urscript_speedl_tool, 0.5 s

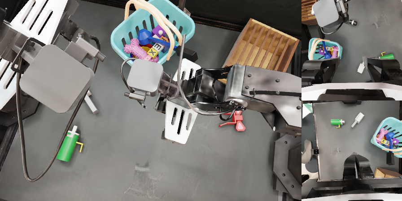R 11 461 122, -47 88 11, 24 1 97, 0. L -118 315 143, 30 95 10, -54 25 -80, 59. Camera 700, -1 96 29, 100 1 0

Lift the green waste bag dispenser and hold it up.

speedl(in_tool([0.000, 0.002, 0.001, 0.00, -0.01, 0.00]), a=5) # right
rq_move(255) # right
speedl(in_tool([-0.032, 0.185, -0.054, -0.33, -0.03, 1.35]), a=5) # left
rq_move(41) # left
